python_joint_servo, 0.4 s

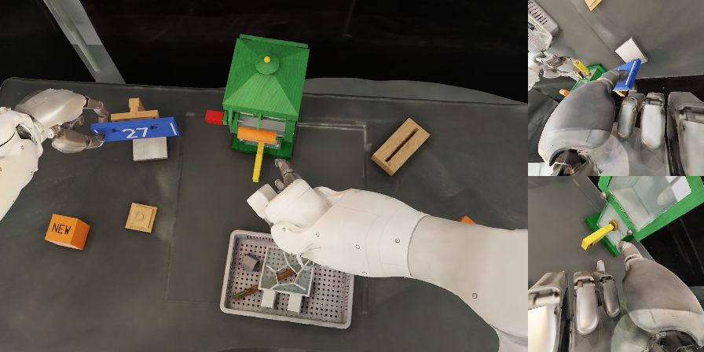R joints 100 -13 -42 83 128 -35 30, 522 -10 66, 80 43 -42, 46 2 89, 44, tips -52 -67 200, -49 -121 200, -25 -77 96, -5 -80 91, 13 -87 82. L joints 104 -44 -51 60 -54 -4 17, 584 315 127, 4 -35 -93, 99 12 0, 8, tips -40 86 191, -40 102 191, -25 77 98, -4 79 93, 14 85 83. Camera 237 13 950, 30 0 -95, 1 -100 0
right.servo_j([1.747, -0.232, -0.734, 1.455, 2.232, -0.616, 0.516])
right.gripper.move(0.044)
right.move_thumb(-0.052, -0.067, 0.200)
right.move_index(-0.049, -0.121, 0.200)
right.move_middle(-0.025, -0.077, 0.096)
right.move_ring(-0.005, -0.080, 0.091)
right.move_little(0.013, -0.087, 0.082)
left.servo_j([1.807, -0.767, -0.891, 1.045, -0.934, -0.077, 0.302])
left.gripper.move(0.008)
left.move_thumb(-0.040, 0.086, 0.191)
left.move_index(-0.040, 0.102, 0.191)
left.move_middle(-0.025, 0.077, 0.098)
left.move_ring(-0.004, 0.079, 0.093)
left.move_little(0.014, 0.085, 0.083)

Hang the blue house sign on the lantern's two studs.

right.gripper.move(0.046)
right.move_thumb(-0.052, -0.068, 0.200)
left.servo_j([1.834, -0.796, -0.902, 1.106, -0.950, -0.094, 0.278])
left.gripper.move(0.000)
left.move_thumb(-0.040, 0.085, 0.191)
